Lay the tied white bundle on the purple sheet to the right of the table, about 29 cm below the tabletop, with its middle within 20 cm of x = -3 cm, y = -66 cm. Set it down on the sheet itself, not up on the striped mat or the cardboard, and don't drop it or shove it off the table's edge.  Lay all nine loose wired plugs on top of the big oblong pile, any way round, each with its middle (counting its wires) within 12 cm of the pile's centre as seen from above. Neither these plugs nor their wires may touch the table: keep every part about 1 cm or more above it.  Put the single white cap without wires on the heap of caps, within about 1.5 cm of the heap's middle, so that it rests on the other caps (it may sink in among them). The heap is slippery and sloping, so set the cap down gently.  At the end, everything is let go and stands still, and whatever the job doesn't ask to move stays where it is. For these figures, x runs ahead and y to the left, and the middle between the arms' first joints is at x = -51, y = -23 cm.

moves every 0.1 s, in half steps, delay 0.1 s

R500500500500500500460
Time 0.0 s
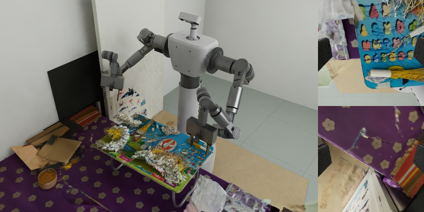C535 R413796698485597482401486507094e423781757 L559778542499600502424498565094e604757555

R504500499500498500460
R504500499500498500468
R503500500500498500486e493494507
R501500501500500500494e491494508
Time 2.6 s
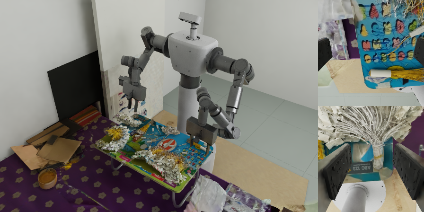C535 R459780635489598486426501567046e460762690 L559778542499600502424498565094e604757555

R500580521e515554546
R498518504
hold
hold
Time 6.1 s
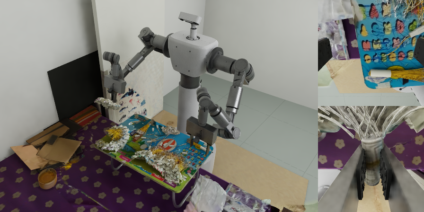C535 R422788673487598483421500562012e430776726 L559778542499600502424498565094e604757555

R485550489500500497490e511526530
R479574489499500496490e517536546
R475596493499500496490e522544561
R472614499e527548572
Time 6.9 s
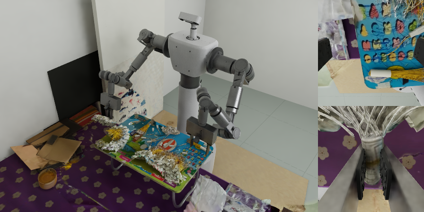C535 R412826672490597480421504561012e440791749 L559778542499600502424498565094e604757555

R479632551503502503490e537526580
R484620554e533520573
R487600552503500503490e528514561
R491574543e519508545
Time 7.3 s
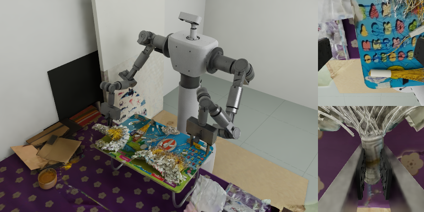C535 R408854683488598482421502561013e447796765 L559778542499600502424498565094e604757555

R497542527e511504525
R499516511e504502507
hold
hold
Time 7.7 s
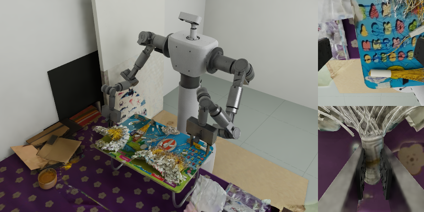C535 R407861688487598483421501561013e450797771 L559778542499600502424498565094e604757555

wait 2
R500510500e503500497
R500530500e507502499
R500534500e507502499
R500518500e503502497
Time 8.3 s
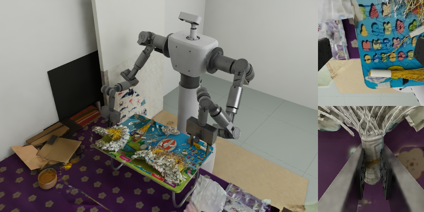C535 R406864688487598482421501561013e450798771 L559778542499600502424498565094e604757555

hold
hold
hold
hold
R500500500501500501533 L500500500500500500460
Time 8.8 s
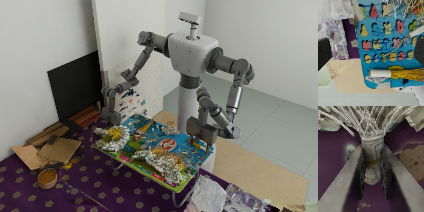C535 R406866688487598483421500561012e451798771 L559778542499600502424498565094e604757555

R500500500501500501533 L500500500500500500460
R500500500500500500520 L500500500500500500460
L500500500500500500472
L500500500500500500485
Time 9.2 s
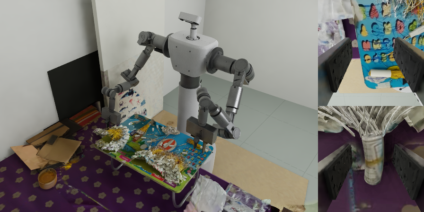C535 R406866688487598483421500561045e451798771 L559778542499600502424498565041e604757555

L500500500500500500494
hold
hold
hold
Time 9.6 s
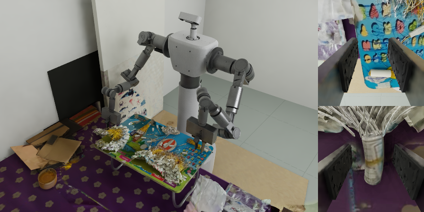C535 R406866688487598483421500561045e450797772 L559778542499600502424498565032e604757555

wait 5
R501466501e477492510
R511408512e436474531
R513400523e430468539
R506452519e463482525
R500492506
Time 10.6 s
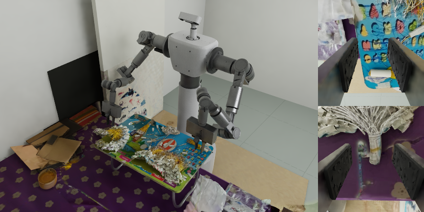C535 R408851689486597482421500561045e441794775 L559778542499600502424498565032e604757555

hold
hold
hold
L493500501499508501500e502496496
L473502503496526501500e505486488
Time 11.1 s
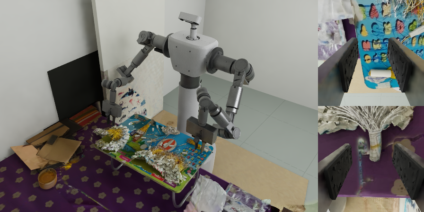C535 R409850690487597482421500561045e440793776 L558778542499600502425498566032e604757554

L451504509493550501500e508470476
L438512518491568502500e514460468
L438524529493576501500e519454464
L447536540497580497500e520450466
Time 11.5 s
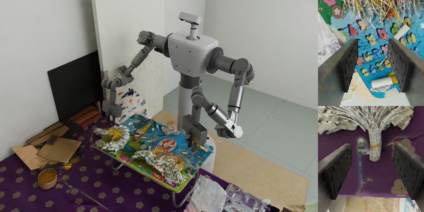C535 R409850690487597482421500561045e440793776 L547780545497600498457501590032e606751550

L462546545502576496500e520450468
L479548543503564494500e520458474
L494542535503548494500e515466481
L500528521503528497500e511480488
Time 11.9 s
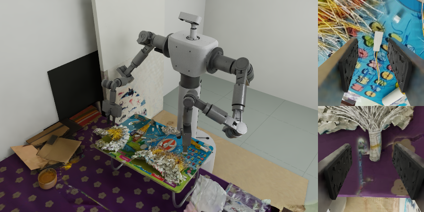C535 R409850690487597482421500561045e440793776 L540789554499600499508501600032e609742544

L501510507501510499500e506492495
hold
hold
hold
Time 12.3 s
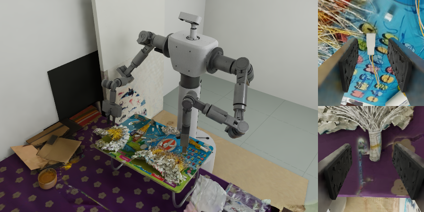C535 R409850690487597482421500561045e440793776 L540792556500600500517500599032e610740543

hold
L499512499e506506500
L500532494e513514502
L502536493e515516502
L504520496e510508502
L501506499
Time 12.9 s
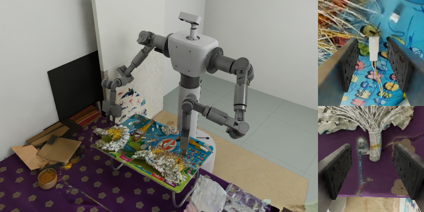C535 R409850690487597482421500561045e440793776 L540796555500600500517500599032e611741543

hold
hold
hold
L500500500500500500469
L500500500500500500469
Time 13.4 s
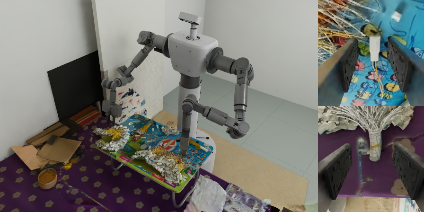C535 R409850690487597482421500561045e440793776 L540797555500600500517500599022e612741543

L500500500500500500487
L500500500500500500491
L500500500500500500491
L500500500500500500491
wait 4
L484476479497488503491e490488498
L455422438493460507491e462458494
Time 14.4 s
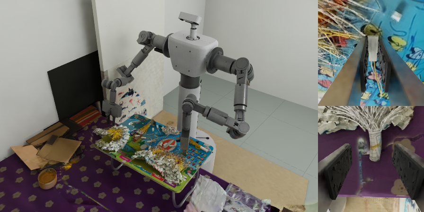C535 R409850690487597482421500561045e440793776 L540796554500600500515500599010e611740543

L438380416491444511491e444434491
L448394436495456510491e452442495
L477450475498480504491e477472499
L496488496
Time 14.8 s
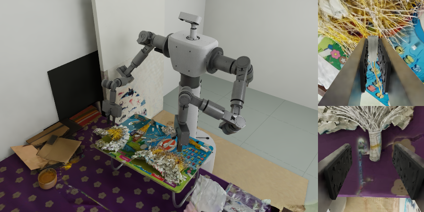C535 R409850690487597482421500561045e440793776 L531777540495600494484505599010e604731541

hold
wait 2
L488500484500488503491e491504505
L462498446500454508491e470512514
L444502411499422511491e446520527
